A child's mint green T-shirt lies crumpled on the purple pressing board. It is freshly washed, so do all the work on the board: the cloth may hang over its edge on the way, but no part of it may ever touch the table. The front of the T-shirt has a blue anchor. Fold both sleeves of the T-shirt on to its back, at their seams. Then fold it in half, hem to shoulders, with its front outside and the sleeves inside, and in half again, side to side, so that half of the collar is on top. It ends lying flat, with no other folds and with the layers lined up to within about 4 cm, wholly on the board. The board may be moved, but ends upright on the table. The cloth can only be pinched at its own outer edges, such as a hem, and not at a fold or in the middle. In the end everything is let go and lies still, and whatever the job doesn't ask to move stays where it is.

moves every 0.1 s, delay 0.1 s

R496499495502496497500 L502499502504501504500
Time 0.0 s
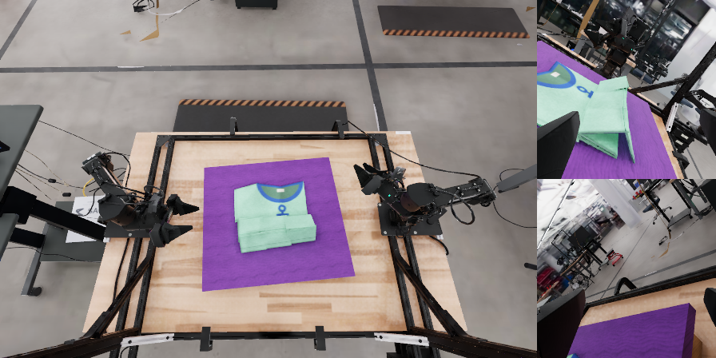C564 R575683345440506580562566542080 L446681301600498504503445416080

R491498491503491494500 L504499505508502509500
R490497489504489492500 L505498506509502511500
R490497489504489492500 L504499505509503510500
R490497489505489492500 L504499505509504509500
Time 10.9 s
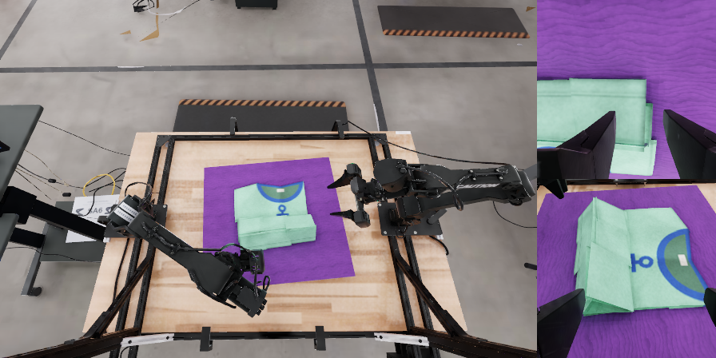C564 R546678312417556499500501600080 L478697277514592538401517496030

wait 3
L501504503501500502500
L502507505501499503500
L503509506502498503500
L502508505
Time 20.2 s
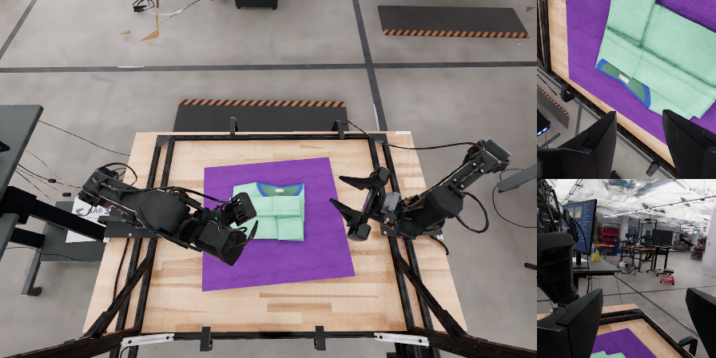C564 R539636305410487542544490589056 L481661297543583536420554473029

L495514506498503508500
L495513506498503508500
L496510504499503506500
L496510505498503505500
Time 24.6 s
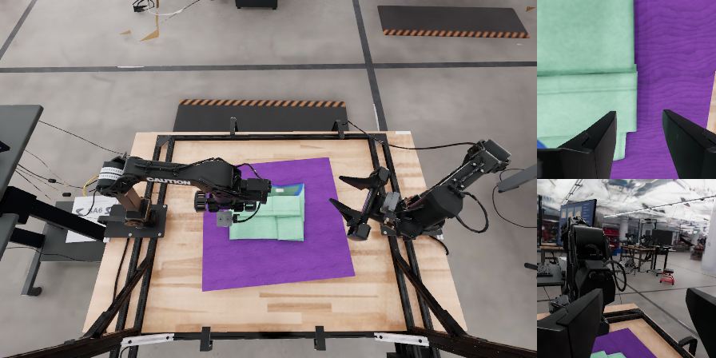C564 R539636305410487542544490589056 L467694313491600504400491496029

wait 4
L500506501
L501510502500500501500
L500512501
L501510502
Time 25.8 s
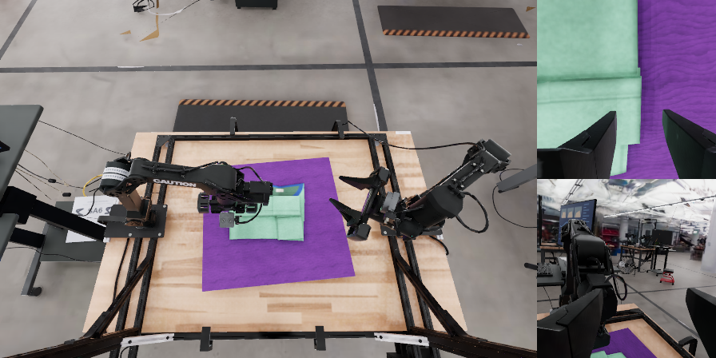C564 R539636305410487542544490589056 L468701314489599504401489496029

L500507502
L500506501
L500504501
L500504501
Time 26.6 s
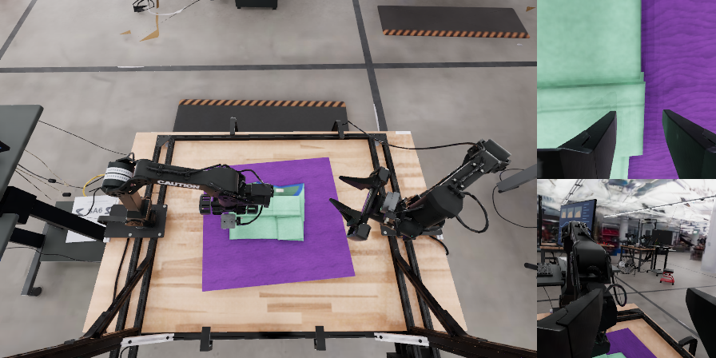C564 R539636305410487542544490589056 L467705314489599504401489496029

L500503500
L500503500
L499505501
L499505501
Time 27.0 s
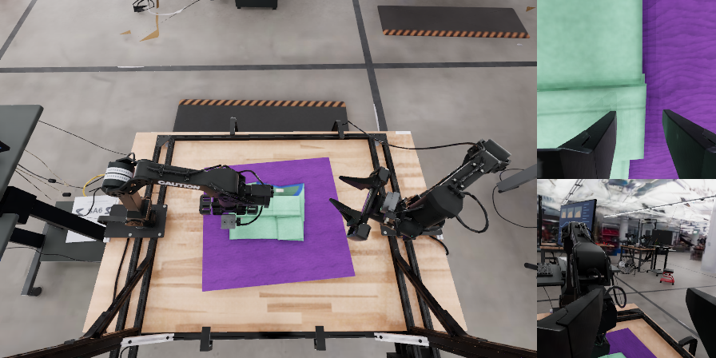C564 R539636305410487542544490589056 L467706314489599504401489496029

L500504500
L500504500
L500503500
L499503500
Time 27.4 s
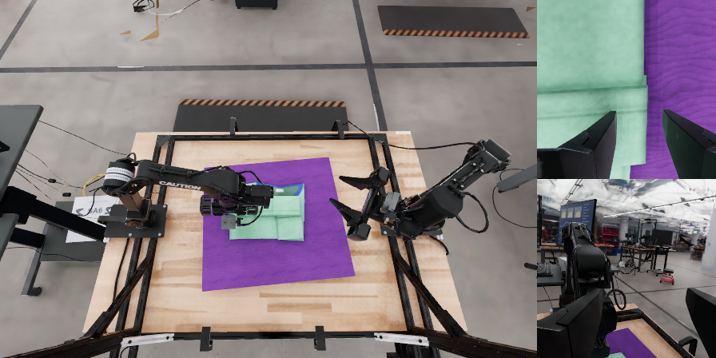C564 R539636305410487542544490589056 L467707314489599504401489496029

L500502500500500501471
L500501500500500501471
L499500500500500501483
L500500501500500500489
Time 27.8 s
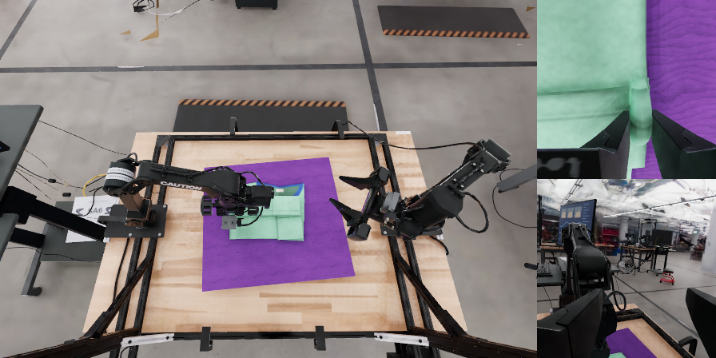C564 R539636305410487542544490589056 L468708314488599504401489496012

L499501500500500500489
L500500500500500500489
hold
hold
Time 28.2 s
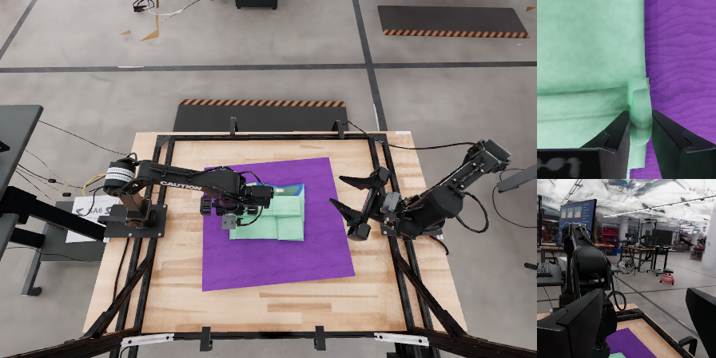C564 R539636305410487542544490589056 L467707314488599504401489496012

hold
hold
hold
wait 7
L500498500493499496490
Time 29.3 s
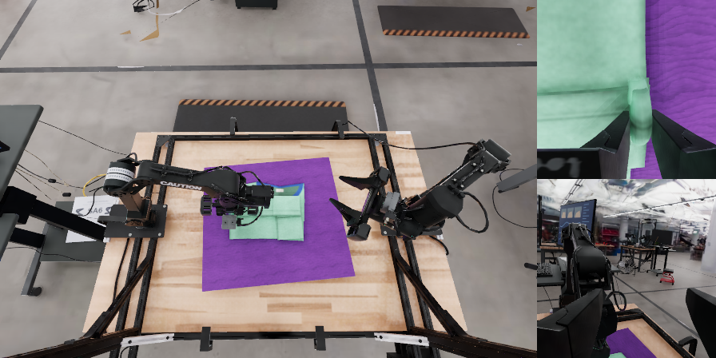C564 R539636305410487542544490589056 L467707314489599504401489496011

L500495501487499492490
L499493501484499491490
L500492500483499491490
L499492500483498491490
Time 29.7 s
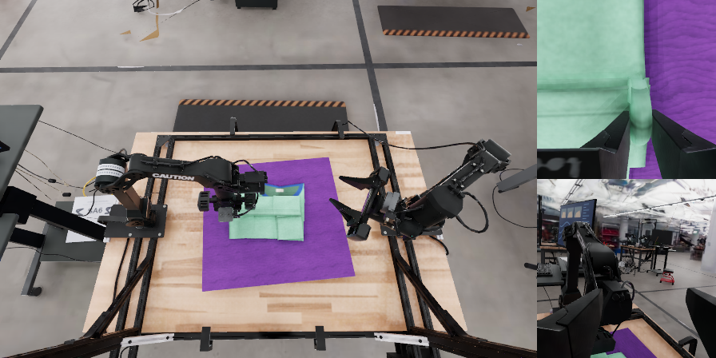C564 R539636305410487542544490589056 L467705315499599485400498495011

L499492501484498490490
L499493501484497490490
L499492501484497490490
L500490502484496490490
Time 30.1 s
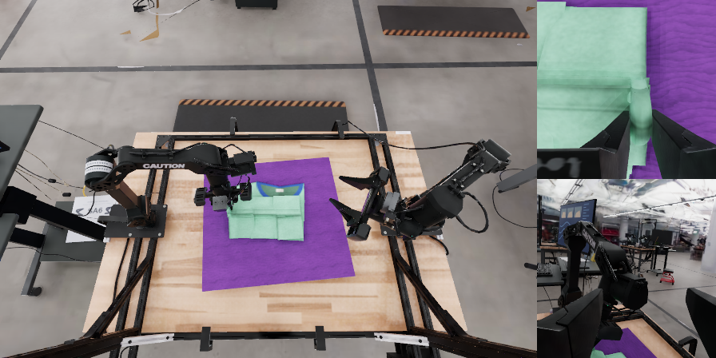C564 R539636305410487542544490589056 L467702315514592463401510489011

L500490502485496490490
L499490503485495489490
L500489503485494489490
L500487501486493489490
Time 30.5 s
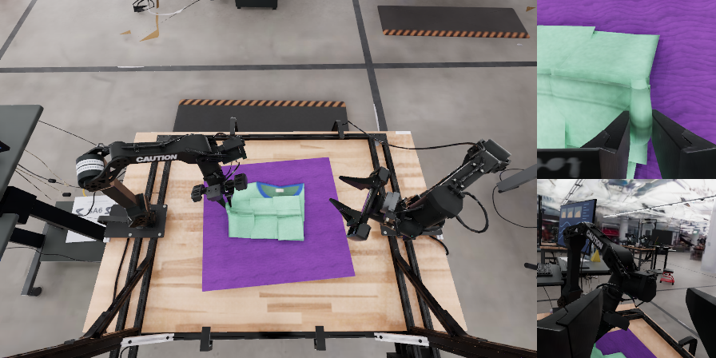C564 R539636305410487542544490589056 L467698317532577445406522476011

L500486500487492489490
L500485499488492489490
L500484497489491490490
L500488497492494493490
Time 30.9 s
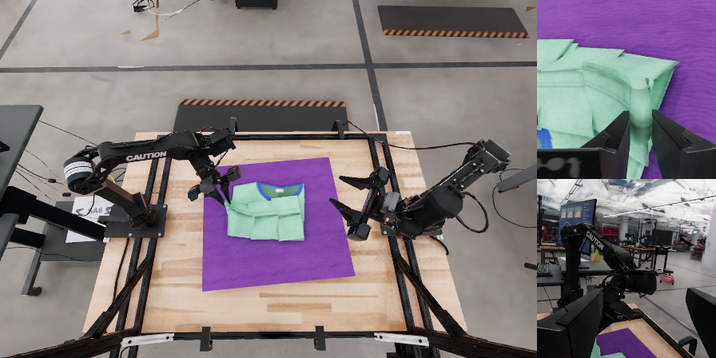C564 R539636305410487542544490589056 L467692316549562439413530461011

L500489496494494494490
L500487496494493493490
L500486495493492493490
L499486494493492493490
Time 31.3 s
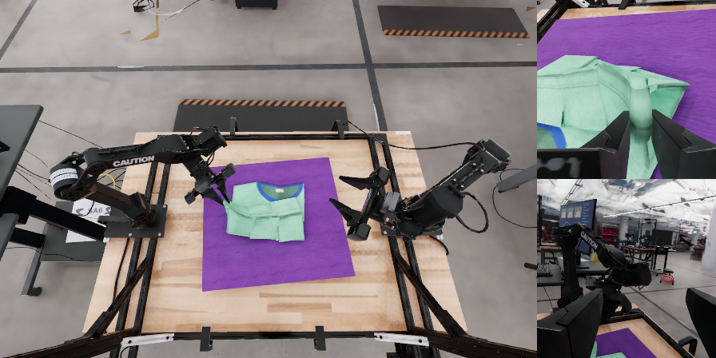C564 R539636305410487542544490589056 L467688314559554439419533451011

L499485494494492493490
L500485494494492493490
L500490496496495495490
L500497498
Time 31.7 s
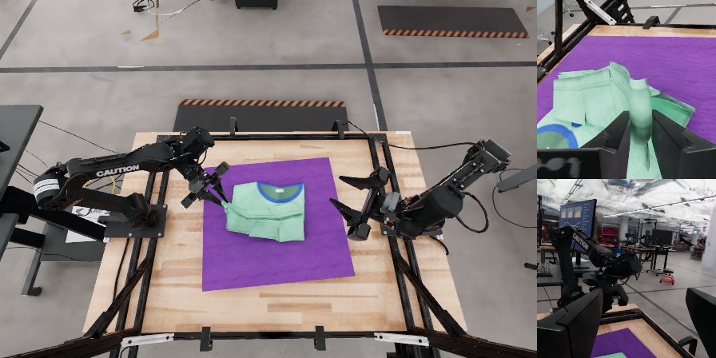C564 R539636305410487542544490589056 L467683312569544442428536441011

hold
hold
hold
hold
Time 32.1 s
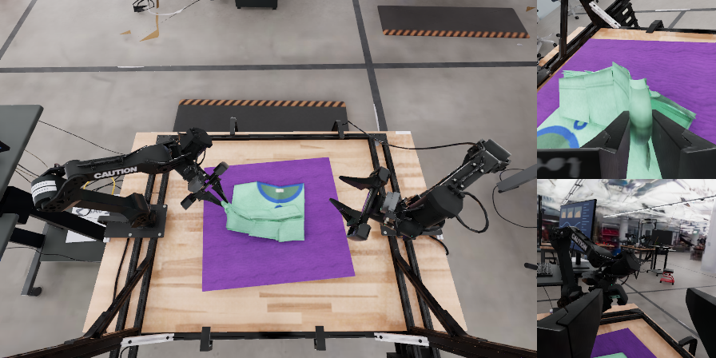C564 R539636305410487542544490589056 L467683312569543442428536441011

hold
hold
hold
hold
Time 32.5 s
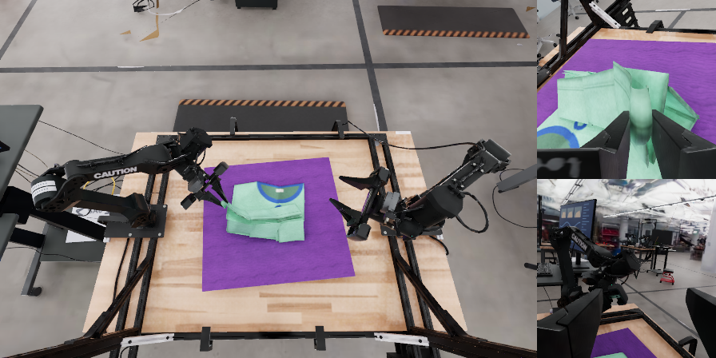C564 R539636305410487542544490589056 L467683312569543442428536441011

hold
hold
hold
hold
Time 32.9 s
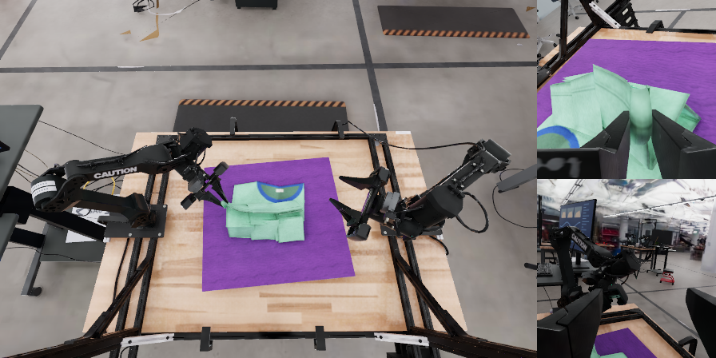C564 R539636305410487542544490589056 L467683312569543442428536441011

hold
hold
hold
hold
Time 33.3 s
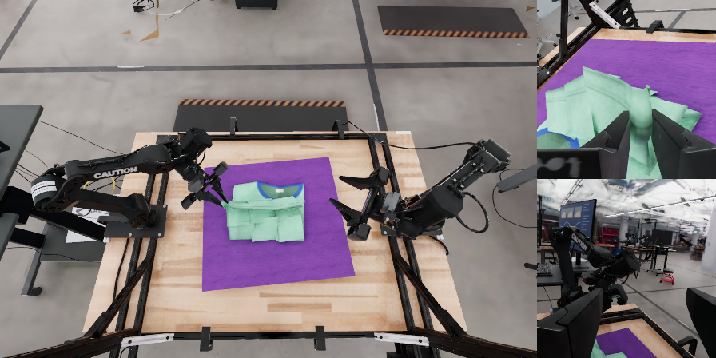C564 R539636305410487542544490589056 L467683312569543442428536441011

hold
hold
hold
hold
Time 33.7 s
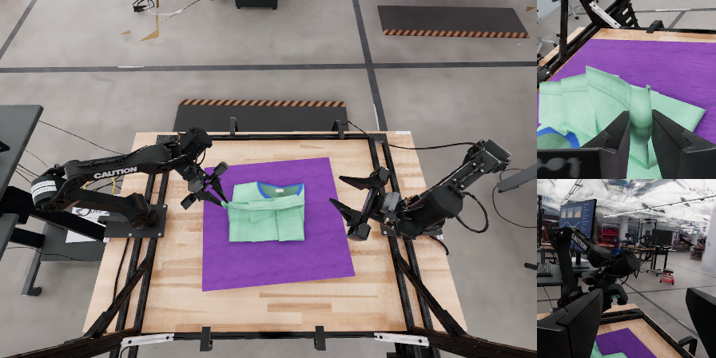C564 R539636305410487542544490589056 L467683312569543442428536441011

hold
hold
hold
hold
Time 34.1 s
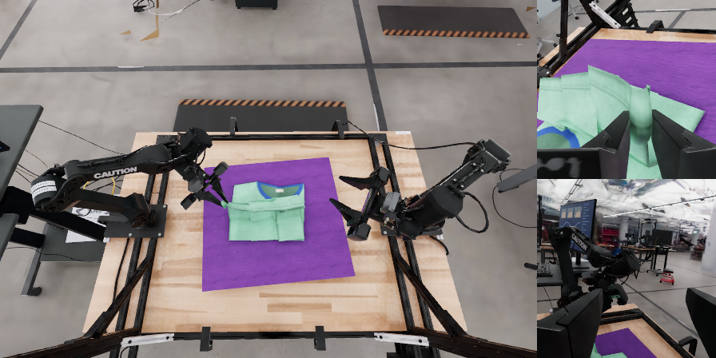C564 R539636305410487542544490589056 L467683312569543442428536441011

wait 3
L500497496499497500490
L501492491498495500490
L502490489497493500490
L502490490497493499490
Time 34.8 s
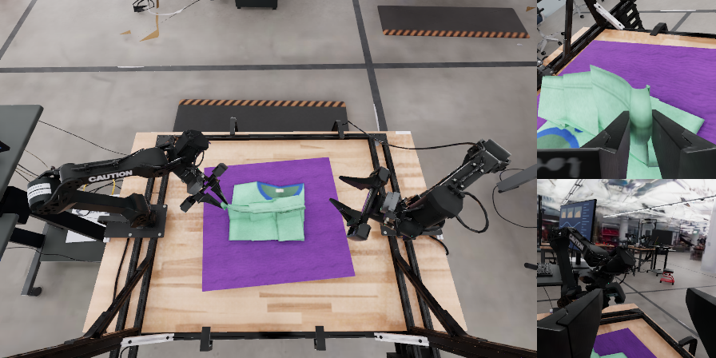C564 R539636305410487542544490589056 L467680309573542446432535435011

L501490490497493499490
L501492492498495500490
L501493492498495500490
L501492491498494499490
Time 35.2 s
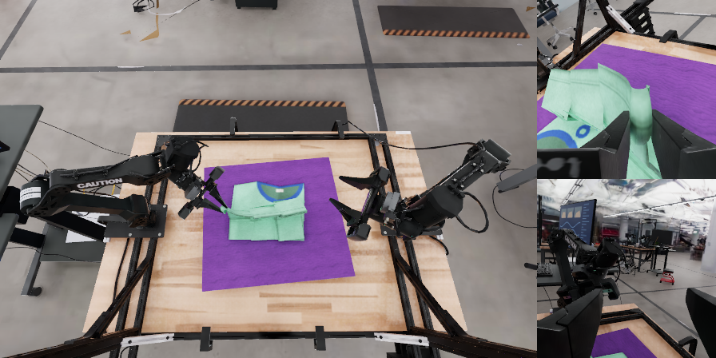C564 R539636305410487542544490589056 L468677305577540451438534430011

L502490490497493499490
L502489490496493499490
L502489489497494499490
L501493492498495500490
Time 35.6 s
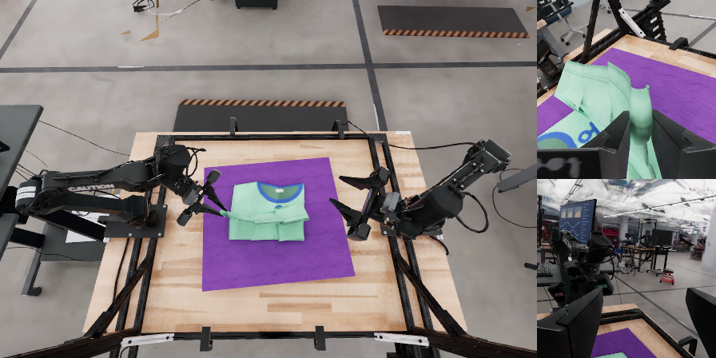C564 R539636305410487542544490589056 L469674301582538457444532423011

L501492493498495500490
L502491492496494499490
L502490490496494499490
L502489490496493499490
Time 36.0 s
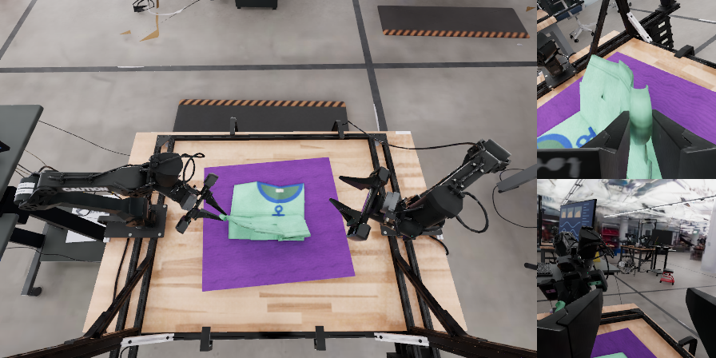C564 R539636305410487542544490589056 L469671298585537461450529418011

L502489490496493500490
L501492494497496499490
L502491495497496499490
L502489493496494499490
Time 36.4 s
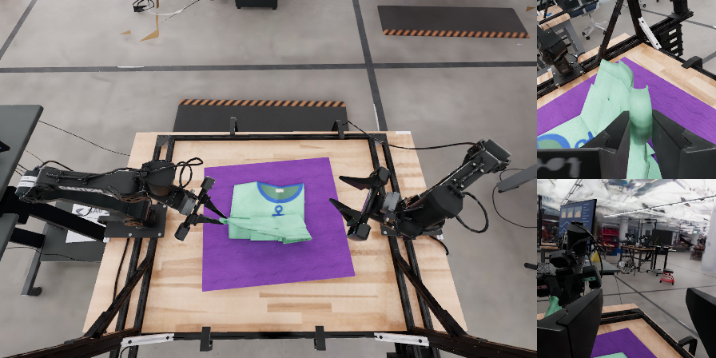C564 R539636305410487542544490589056 L470668295587535465455527415011

L503487492495493500490
L502487493495493500490
L502487493495494499490
L503487497496495500490
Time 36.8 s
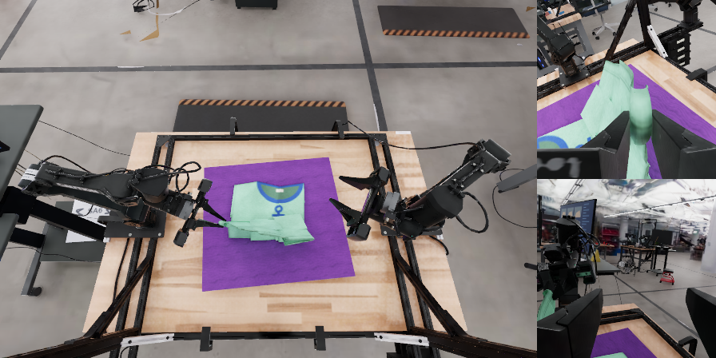C564 R539636305410487542544490589056 L471662291590532472465521409011

L504486502496494500490
L503484503496494500490
L503485503496494500490
L503485502495495500490
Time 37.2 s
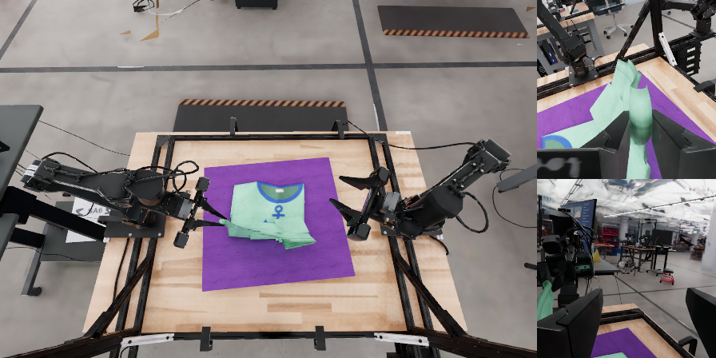C564 R539636305410487542544490589056 L472657292592531478472517406011

L503487502496495500490
L503488504497496500490
L503487506498496500490
L503486507498496501490
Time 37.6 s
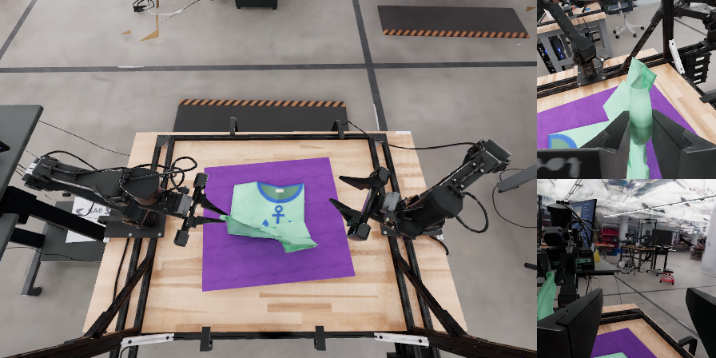C564 R539636305410487542544490589056 L473652293593531482477514404011

L503486507497495501490
L503485507497495500490
L504486508497496500490
L503486507498496501490
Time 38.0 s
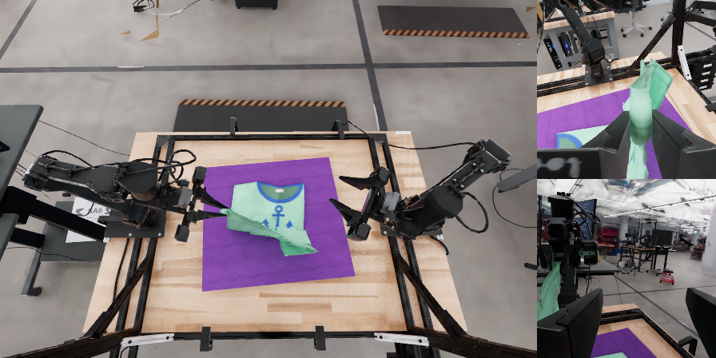C564 R539636305410487542544490589056 L475647296594531486483510402011

L502489506498496501490
L502489505498497501490
L504488506499496501490
L504487506499496502490
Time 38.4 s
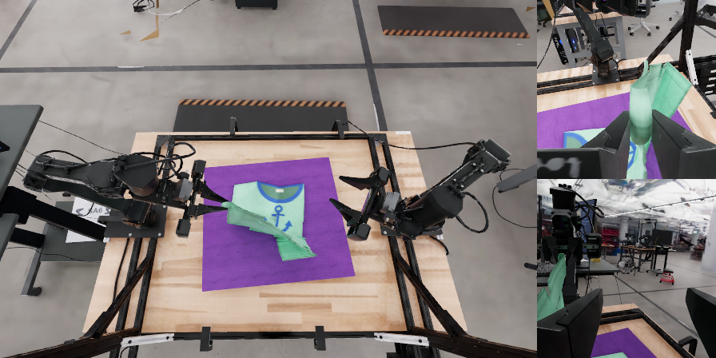C564 R539636305410487542544490589056 L476643298594533490487508401011

L503486507499496501490
L503486507499496501490
L504486507499496502490
L503486507499496502490
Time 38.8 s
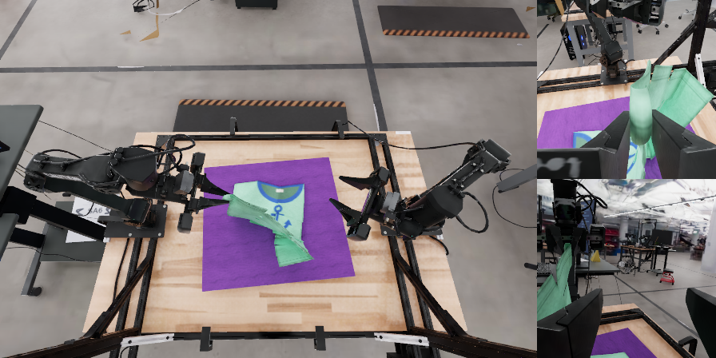C564 R539636305410487542544490589056 L478637301594535495492506400011

L503489506499497501490
L503489505499497501490
L504488506499497502490
L503486507499496502490
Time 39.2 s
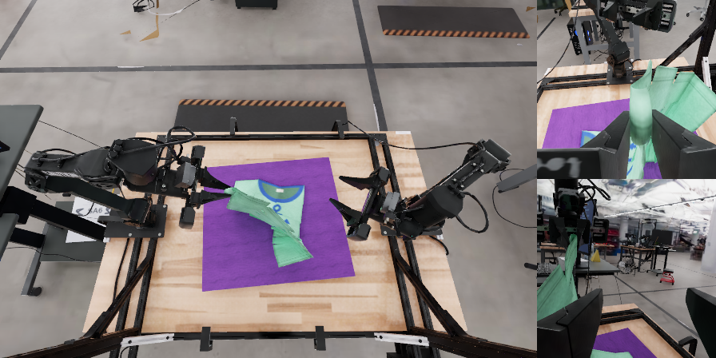C564 R539636305410487542544490589056 L479632303593537499497505400011

L503486507500496502490
L503486506500497502490
L504486506500497502490
L504487506499496502490
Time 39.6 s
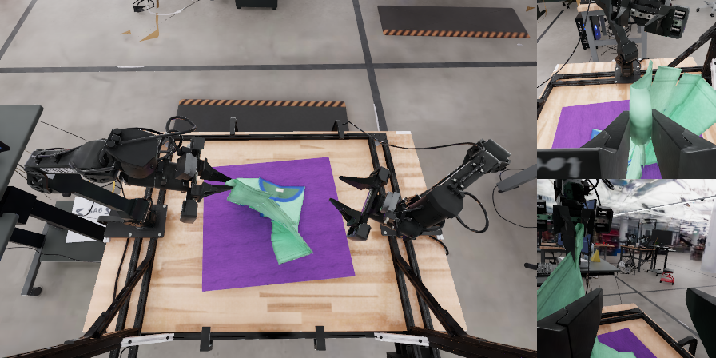C564 R539636305410487542544490589056 L480627306592540503501505400011

L503488505499497502490
L501494503
L500497501
hold
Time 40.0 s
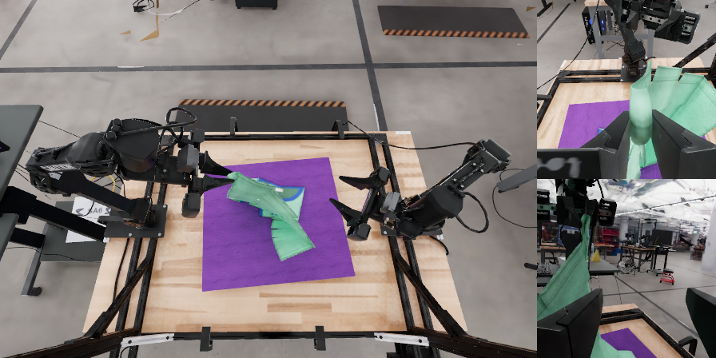C564 R539636305410487542544490589056 L481624307591542505504504400011

hold
hold
hold
hold
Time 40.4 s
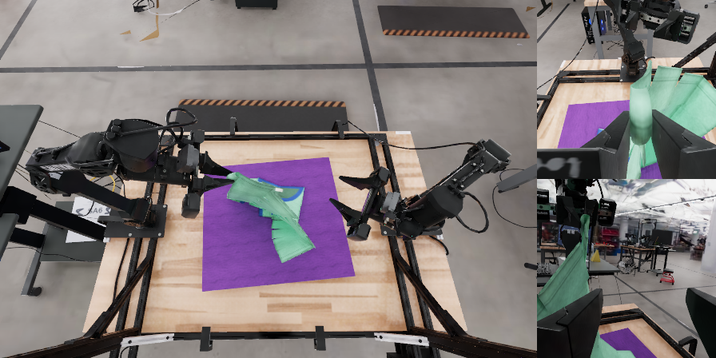C564 R539636305410487542544490589056 L481624307591542505504504400011

hold
hold
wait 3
L498496504502498500490
L496491507503496500490
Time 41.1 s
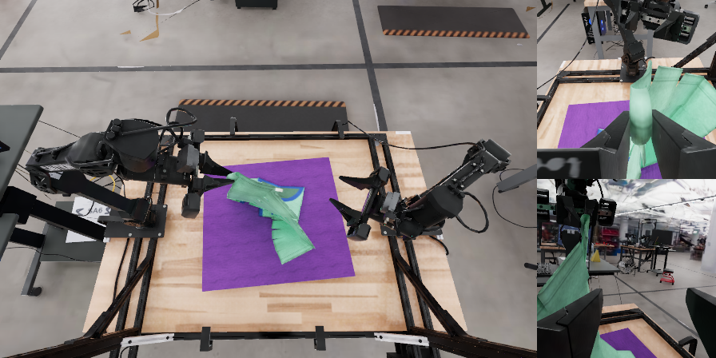C564 R539636305410487542544490589056 L481623308591541507506505400011

L494488508503494500490
L494488508503494501490
L494488508504495501490
L494488508504495500490
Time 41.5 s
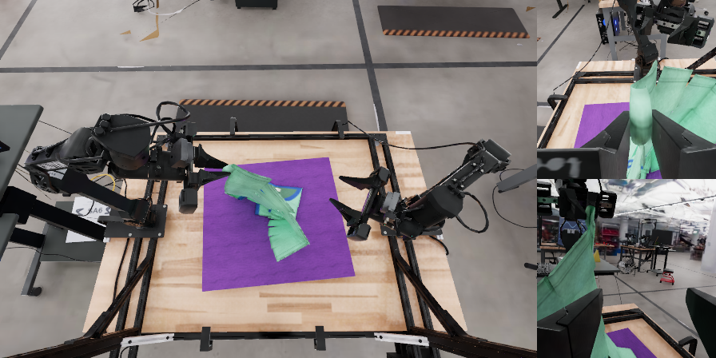C564 R539636305410487542544490589056 L479618311590541516513511401011

L496493506502496500490
L496493505502497500490
L496491506503496501490
L494488508504495501490
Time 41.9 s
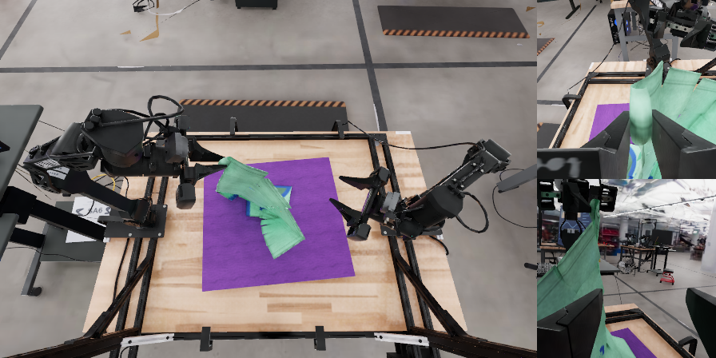C564 R539636305410487542544490589056 L477615313589541521517514402011

L494488509504495500490
L494489508504495500490
L494489508504495501490
L496492505502497501490
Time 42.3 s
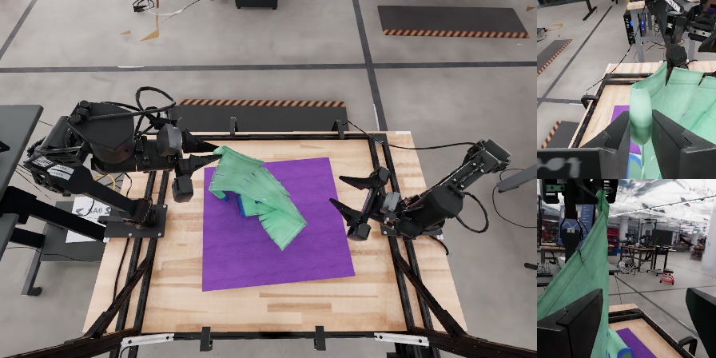C564 R539636305410487542544490589056 L475610316587540530524520405011

L496492506503497500490
L495491507504496500490
L494489508504494500490
L493488508505494500490
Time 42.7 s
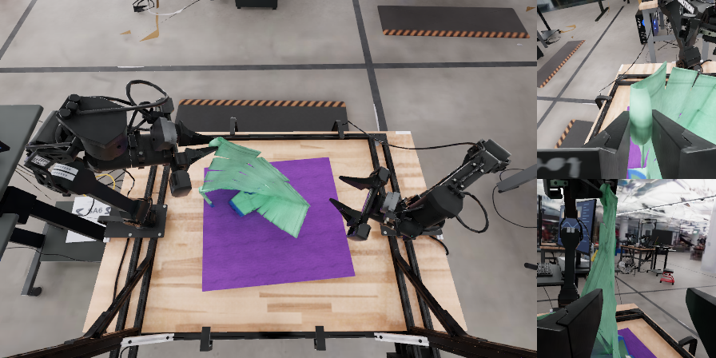C564 R539636305410487542544490589056 L473606319585538537530525408011

L494488508505495500490
L495490508504496500490
L495490507504496499490
L494489508505496499490
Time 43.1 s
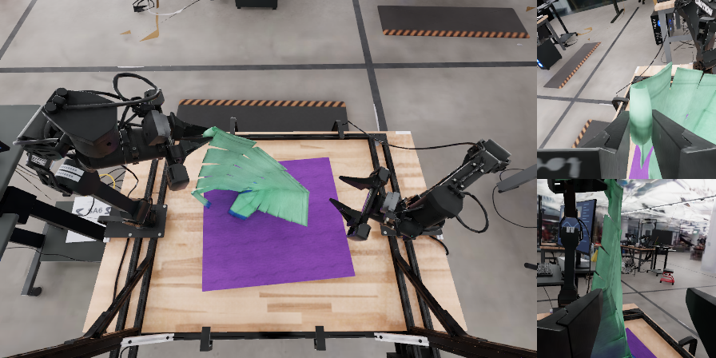C564 R539636305410487542544490589056 L472602321583535544534529411011

L493488508506495499490
L494488508507495499490
L494489508507495499490
L496493506504497499490
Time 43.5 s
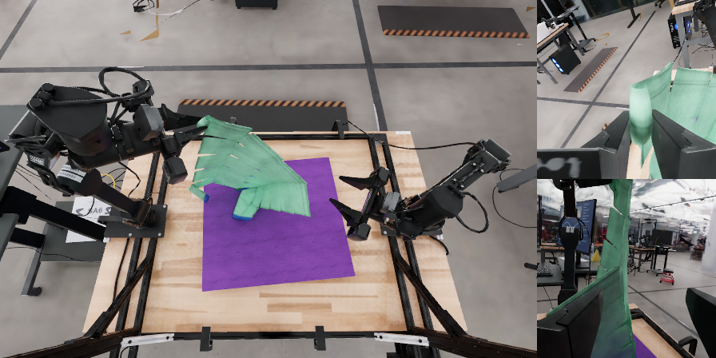C564 R539636305410487542544490589056 L469597324580529552540537416011

L496492506504497499490
L494490507505496499490
L493488508507496498490
L493488508507495498490
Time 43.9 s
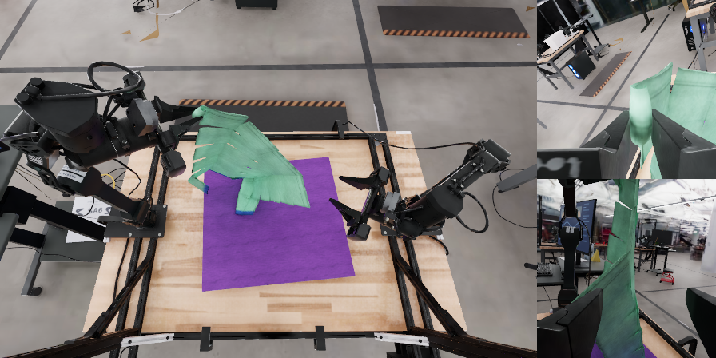C564 R539636305410487542544490589056 L468593327578523558545543422011

L495490507506496499490
L494489507506496499490
L495489507506496499490
L494487508506495499490
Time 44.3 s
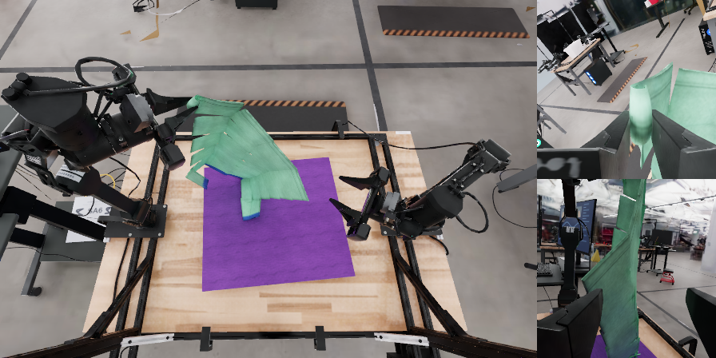C564 R539636305410487542544490589056 L466589330575516564550549429011

L494487508506495499490
L494489507506495499490
L495489507506496499490
L496487507505496499490
